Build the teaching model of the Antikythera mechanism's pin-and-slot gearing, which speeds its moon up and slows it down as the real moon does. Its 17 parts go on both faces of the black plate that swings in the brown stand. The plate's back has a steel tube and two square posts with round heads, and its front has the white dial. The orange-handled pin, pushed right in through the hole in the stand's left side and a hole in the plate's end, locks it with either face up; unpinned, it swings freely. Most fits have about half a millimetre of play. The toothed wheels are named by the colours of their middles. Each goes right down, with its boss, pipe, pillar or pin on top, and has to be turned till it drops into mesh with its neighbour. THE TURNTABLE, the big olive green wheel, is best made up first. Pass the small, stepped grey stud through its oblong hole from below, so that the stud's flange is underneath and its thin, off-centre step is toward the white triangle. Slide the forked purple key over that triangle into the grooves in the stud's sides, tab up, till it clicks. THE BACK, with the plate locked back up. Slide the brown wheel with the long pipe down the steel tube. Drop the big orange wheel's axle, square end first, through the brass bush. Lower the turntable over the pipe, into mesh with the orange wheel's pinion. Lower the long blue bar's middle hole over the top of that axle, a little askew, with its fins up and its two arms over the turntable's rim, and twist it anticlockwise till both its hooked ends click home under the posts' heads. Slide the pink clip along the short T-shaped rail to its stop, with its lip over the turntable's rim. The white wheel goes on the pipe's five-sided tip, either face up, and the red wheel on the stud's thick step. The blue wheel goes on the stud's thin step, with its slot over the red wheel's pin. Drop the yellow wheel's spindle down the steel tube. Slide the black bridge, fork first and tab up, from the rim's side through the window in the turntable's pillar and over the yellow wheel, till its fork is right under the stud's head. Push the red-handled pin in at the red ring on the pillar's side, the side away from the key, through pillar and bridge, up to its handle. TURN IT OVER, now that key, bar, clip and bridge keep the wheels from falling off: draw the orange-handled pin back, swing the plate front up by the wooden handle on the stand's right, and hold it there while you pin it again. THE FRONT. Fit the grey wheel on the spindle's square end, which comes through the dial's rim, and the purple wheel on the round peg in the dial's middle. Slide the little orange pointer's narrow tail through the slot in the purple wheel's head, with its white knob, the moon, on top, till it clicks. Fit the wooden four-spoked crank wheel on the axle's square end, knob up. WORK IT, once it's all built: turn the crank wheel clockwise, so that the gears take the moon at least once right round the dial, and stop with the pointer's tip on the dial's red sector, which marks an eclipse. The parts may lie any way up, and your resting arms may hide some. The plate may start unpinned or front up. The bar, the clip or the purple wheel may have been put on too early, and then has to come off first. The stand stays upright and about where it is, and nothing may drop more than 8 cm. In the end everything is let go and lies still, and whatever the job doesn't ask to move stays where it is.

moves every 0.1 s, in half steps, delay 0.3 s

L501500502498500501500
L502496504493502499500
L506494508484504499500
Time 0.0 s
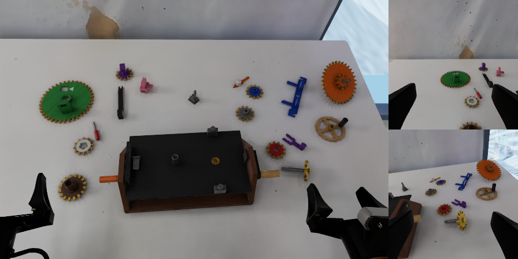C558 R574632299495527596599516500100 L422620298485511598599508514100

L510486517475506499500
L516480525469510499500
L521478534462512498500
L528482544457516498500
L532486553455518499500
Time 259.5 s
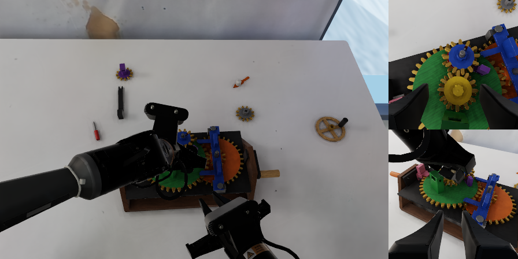C558 R511636295455544578587502549023 L492641322512588546597499476066

L506500493
L506500493
L506500493
L504498494
L505498496
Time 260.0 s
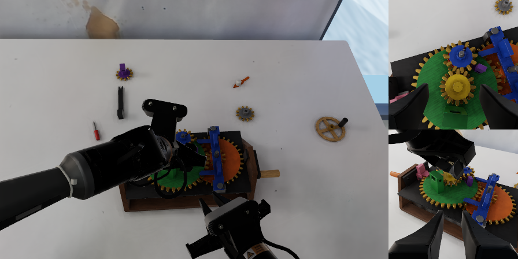C558 R511636295455544578587502549023 L492639322512588546597499476066

L501498497
hold
hold
hold
hold
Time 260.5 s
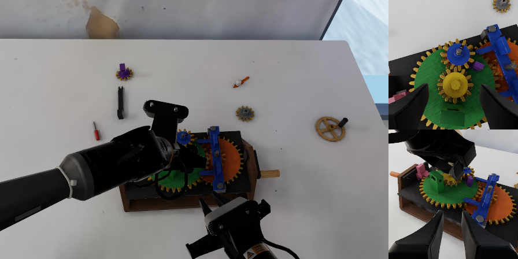C558 R511636295455544578587502549023 L493639321513588545597498475066

R500494522495500504517 L482488537503492496469
R500488547491502509517 L465476574504484494469
R503482563485500511508 L445478604504476494482
R502474565485498514500 L436490612502474495500
R507472561490496511500 L428514610497474499500
R513474556493494508500 L422530606494476501500
R531470561494496505500 L418546599492478502500
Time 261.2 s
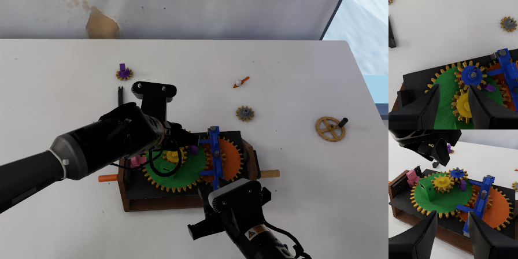C558 R512634304456547576589511545039 L486635334511587548599496485036

R545464567495496504500 L414556594490478502500
R560464565496496500500 L413566583490480502500
R569468556496498497500 L414572576488480503500
R585472544497498493500 L423572561487482502500
R598472538498500490500 L429572551487484502500
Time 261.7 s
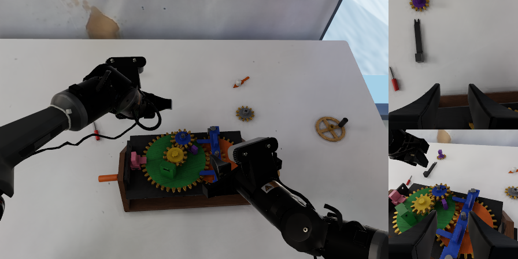C558 R521629319455549575589518541039 L469643354501590544600497503036

R602472524498498487500 L441564539489488501500
R604470513499498485500 L450560530492490502500
R600478497497500484500 L464546522494494501500
R600484486494502483500 L473534517496494500500
R602494472489504481500 L485520514
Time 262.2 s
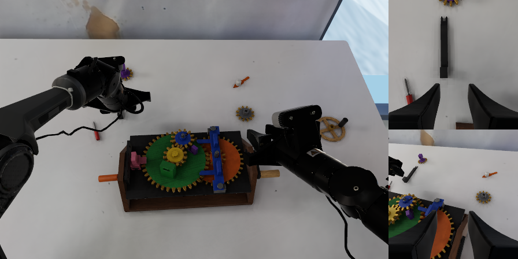C558 R542623328461553575592515537039 L455657363495594535599500513036

R606500463485506478500 L492510511
R602506449482508480500 L496506506
R598508440478510482500 L495506504
R580510440479510483500 L495506504
R566510444481508487500 L495506504
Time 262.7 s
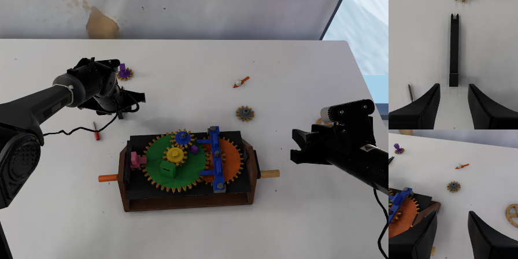C558 R565622324473563573595507529039 L452660364494594533599501515036

R546508456484506490500 L495506504
R530504466489504492500 L497504504
R515500480495500494500
R507498486
R501496493
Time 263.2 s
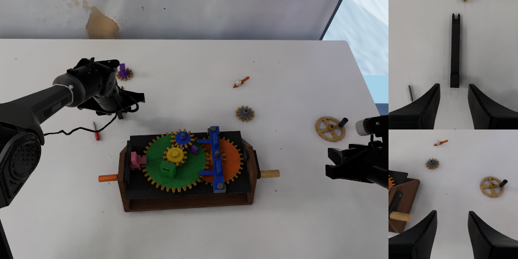C558 R579624315484573566598502521039 L451661365494594532599501516036

R499496494
R497496495
R497498495
R497498495
hold
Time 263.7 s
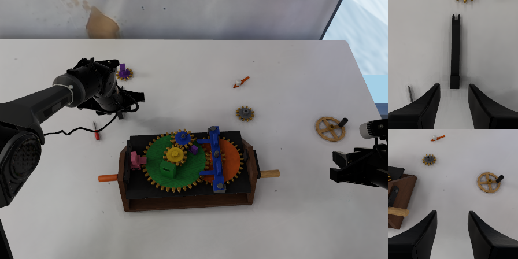C558 R579624314485574565598502521039 L452661365494594533599500516036

hold
hold
hold
hold
L501518502
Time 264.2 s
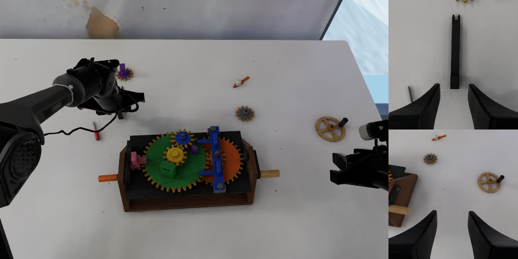C558 R579624314485574565598501521039 L452661365494594533599500516036

L501538506
L501548506
L498548505
L498534501
L496522500
L494512496
L496508495
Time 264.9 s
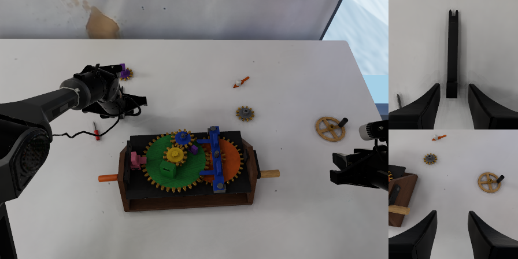C558 R579624314485574565598501521039 L452669367496594533599499516036

L495506494
L495504494
L495504494499502503471
L496504495499502503471
L496504495499500503484
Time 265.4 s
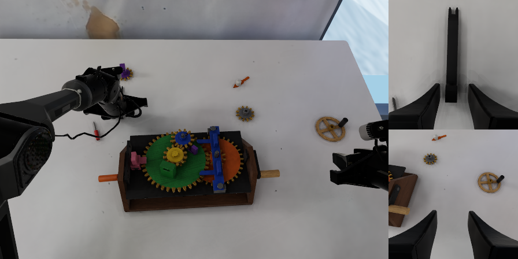C558 R579624314485574565598501521039 L452669367496594533599499516029

L496502497498500501494
L498500496498500501494
L499502498498500501494
L499484498
L498466496
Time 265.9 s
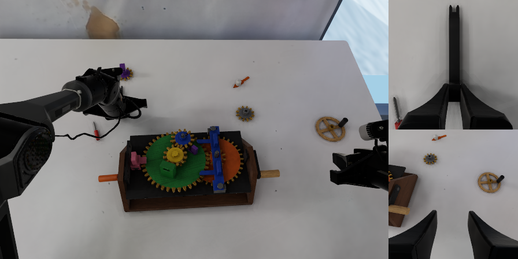C558 R579624314485574565598501521039 L452670367495594533599500516014

L499450498
L502436504
L506448508
L505466506
L506482504
L506486504
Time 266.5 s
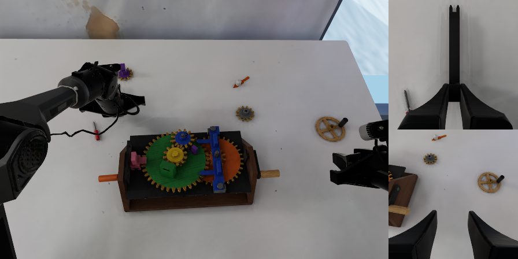C558 R579624314485574565598501521039 L451664366493595532599502516014

L506486504
L506486504
L504486505
L504490505
L502494504
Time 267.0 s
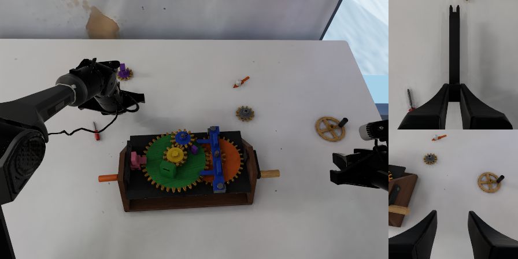C558 R579624314485574565598501521039 L451663366494595531599501516014

hold
hold
hold
R464502513498476501500 L531472476504506498490
R425502524498454501500 L562442453507512497490
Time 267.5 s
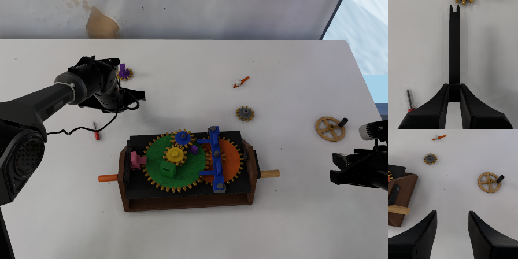C558 R579624314485574565598501521039 L452661366494594532599500516014

R394504528498434501500 L584426429506516495490
R380508528495430504500 L595424415506516495490
R374512520495428504500 L587434403503516496490
R371512513495428504500 L582444397501514497490
R366516502496428506500 L571452389501516497490
R364516494498428505500 L564458383500516500490
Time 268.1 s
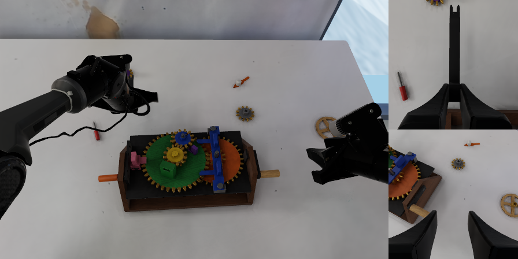C558 R561624318462575554581500558039 L467646354502592538600496506014

R361518482499428507500 L553464379500518500490
R359520474497428508500 L545468377498518501490
R366520466497432508500 L534476371498518501490
R375520460497436508500 L526482368496518502490
R396518459497448508500 L513492365495520504490
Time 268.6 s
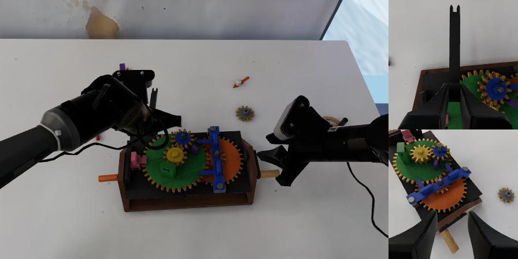C558 R535628318439574528542501591039 L481635330510592538599493493014

R412518460497456508500 L504500363495520504490
R436514468496468506500 L489510366494520507490
R453510476496478506500 L479516368495520509490
R472506482495488504500 L468524382495520513490
R483504488495494504500 L463530394496518515490
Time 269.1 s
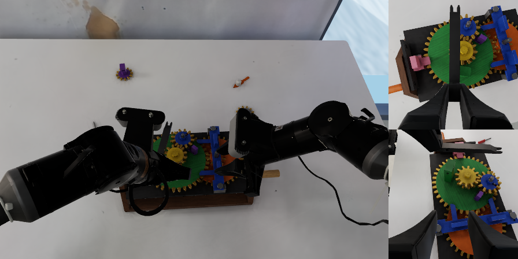C558 R514631311431572503506501600039 L485631299516593533597492476014

R489502492495496503500 L468538433498514514490
R490502494495496503500 L477542466499508512490
R492504493495498503500 L487536491500506509490
R492504493 L495528498500504504490
R495504494 L500518500
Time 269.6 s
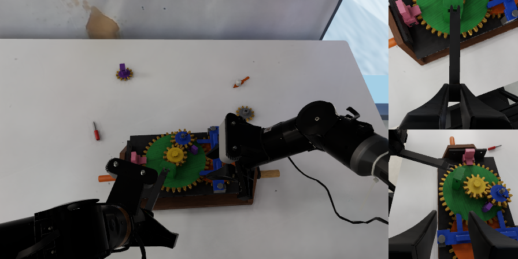C558 R512631310430572501502501600039 L480635282513595528594498466014

R497504495 L501514502
R498502496 L499512503
L499512503
L499512503
L499512503
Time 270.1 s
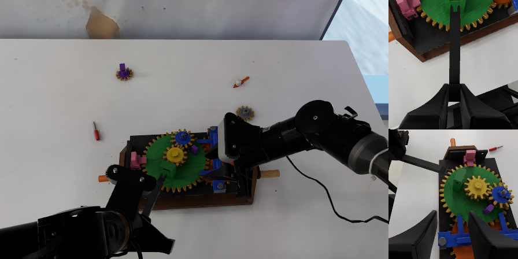C558 R511631309429571500502503600039 L479637282512595528594498466013

L499510503
L499506503
hold
hold
hold
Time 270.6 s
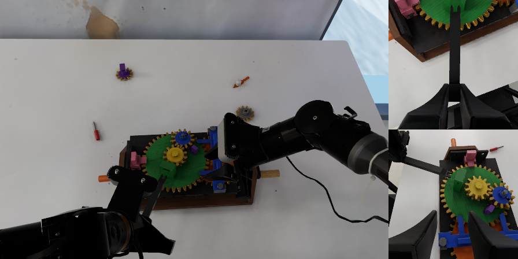C558 R511631309429571499502503600039 L479639282512595528594499465013

hold
L502496504
L506492508496498502490
L507492510
L507490510
L505494506
L504494505
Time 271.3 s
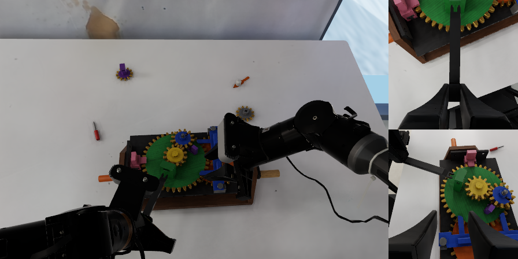C558 R511632309430571499502503600039 L480638284511595528593500465013

L505496506
L506496508
L505496506
L505494502
L504494500
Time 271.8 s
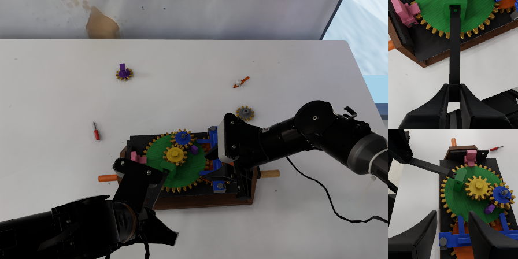C558 R511632309430571499502503600039 L480638286510595528594501465014

L505496497
L505496497
L505496497
L504496498
L501496497
hold
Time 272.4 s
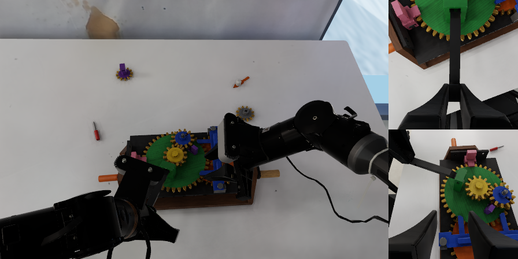C558 R511632309430571499502503600039 L480638286510596528594500465014

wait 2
L502502504
L502506508502498499490
L504506514
L508506516
L508504516
L508504516
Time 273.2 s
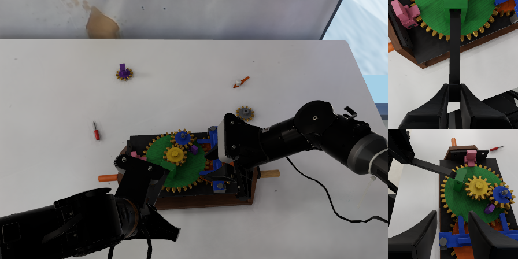C558 R511632309430571499502503600039 L481638287510596527594500466014

L508504516
L508502516
L506502513
L503502507
L504502503
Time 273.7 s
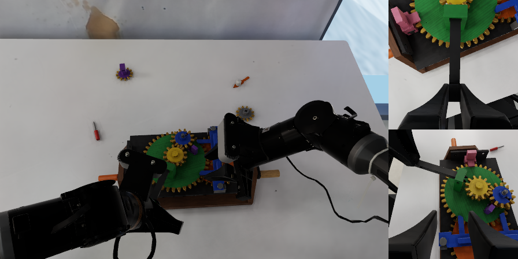C558 R511632309430571499502503600039 L482638290510596527594500466014

L504502503
L504502503
L504502503
L504502503
hold
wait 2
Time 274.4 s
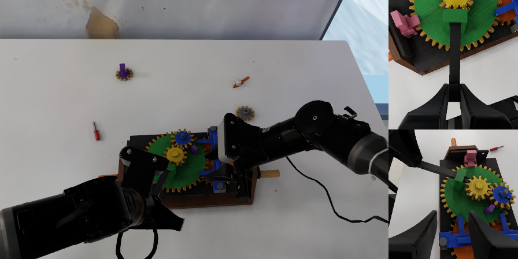C558 R511632309430571499502503600039 L482639290510596527594500466014

hold
L502500508
L505500515503500501490
L506500517
L506498517
L505498520
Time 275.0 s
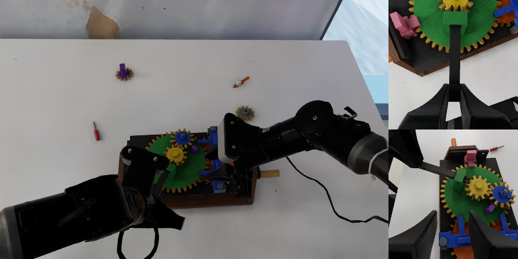C558 R511632309430571499502503600039 L483639292510596528594499467014

L505498520
L504498518
L502498510
L500500504
L501500502
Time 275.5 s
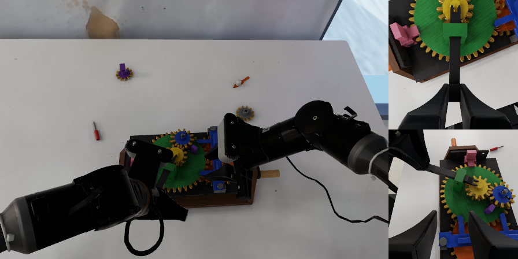C558 R511632309430571499502503600039 L484639295510595528594500467014

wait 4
L503498507502498499490
L507498514501496497490
L510500522
L511500528
L511498528
L510498526
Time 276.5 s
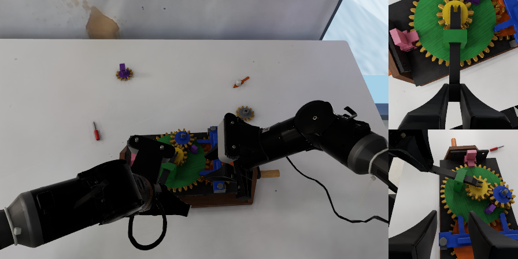C558 R511632309430571499502503600039 L485639297510595528595500468014

L509500523
L508500521
L507498519
L507498519
L507498514
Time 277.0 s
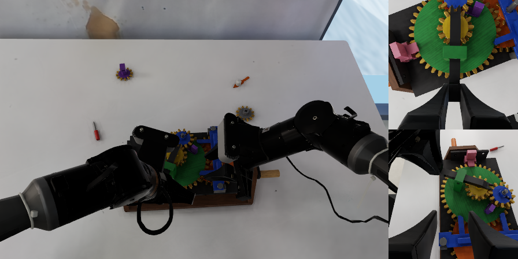C558 R511632309430571499502503600039 L487639302510595528595499468014

L504498509
L503498505
L502498504
L502498504
hold
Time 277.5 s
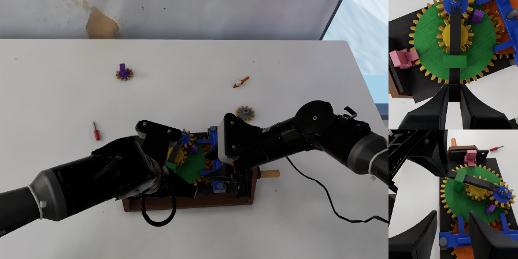C558 R511632309430571499502503600039 L488639304510595528595500468014

hold
L504500509
L506500513
L505500515498500501490
L505500515
L505500515
L505500515
L504500514
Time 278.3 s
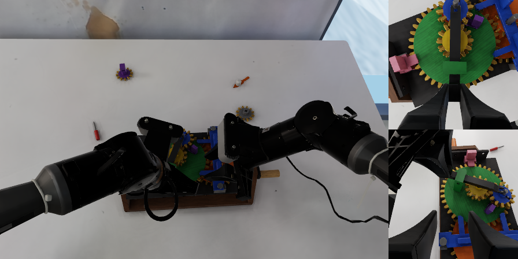C558 R511632309430571499502503600039 L489639307510595528595499468014

L503502512
L505502511
L505502511
L505502511
L505502511
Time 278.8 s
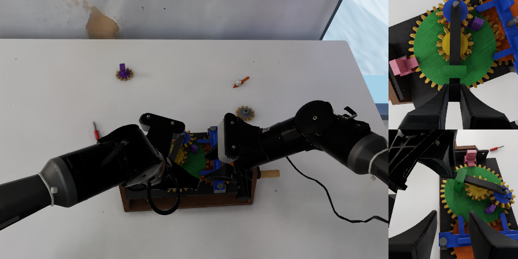C558 R511632309429571499502503600039 L489639307509596526595500468014

L503502512
L505502511
L505502511
L505502511
L505502511
L505502511
L505502511
L505502511
L505502515
L507500519
L506500517
L506502517
L506502517
L506500517
L506502517
L506502517
L506502517
L506502517
L506502517
L506500517
L506502517
L506502517
L506502517
L507502519
L507500523
L507500523
L508502521
L509502523
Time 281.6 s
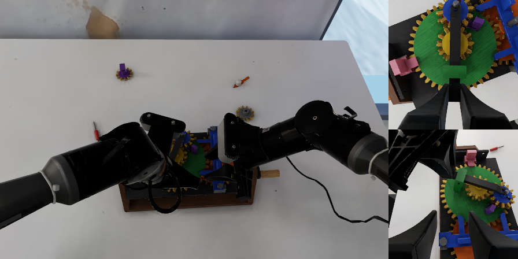C558 R511632309429571499502503600039 L489639307509596525595500468014

L506502522
L509500523
L509502523
L506502522
L509500523
L509502523
L508502521
L508502521
L509500523
L509502523
L507502523504500498490
L507502523
L507502523
L506502522505500497490
L507502523507500497490
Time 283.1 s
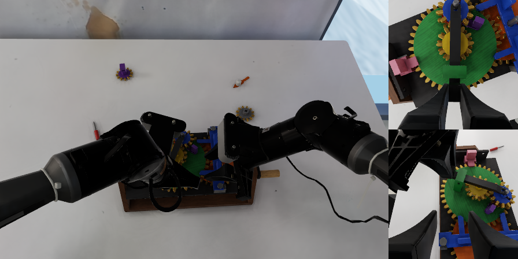C558 R511632309429571499502503600039 L489639307508597523595500468014

L507502523507500497490
L508502521507500497490
L507502523507500497490
L507502523507500497490
L509502523507500497490
L509502523507500497490
L507502523507500497490
L507502523507500497490
L509502523507500497490
L509502523507500497490
L507502523505500497490
L507502523
L507502523
L507502523
L507502523
L507502523
L507502523
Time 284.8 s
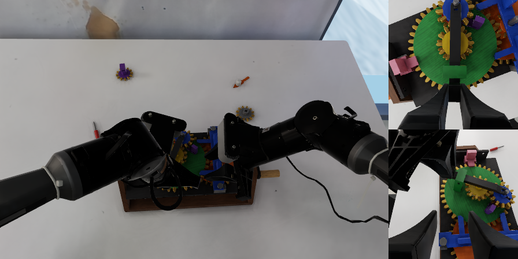C558 R511632309429571499502503600039 L489639307508597523595500468014

L507502523
L507502523
L507502523
L507502523
L507502523
L507502523
L507502523
L507502523
L509502523505500497490
L509502523
L507502523
L507502523
L509502523
L509502523
L507502523505500497490
L507502523505500497490
L509502523505500497490
L509502523505500497490
L504498514
L504498514
